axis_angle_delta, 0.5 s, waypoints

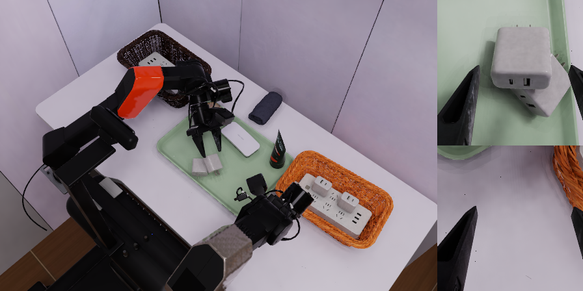R 248 -292 129, 47 31 -83, 83 -48 30, 70. L 310 -23 64, -37 -69 -63, -89 8 44, 65. Camera -163 -492 1115, 40 37 -84, 68 -74 0

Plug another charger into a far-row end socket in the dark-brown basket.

right position: 0.0 0.0 0.0; rotation: 0.36 -0.92 0.16 0.2; gripper: 7.0
left position: -1.5 -2.6 -2.7; rotation: 0.81 0.58 0.05 4.5; gripper: 6.6
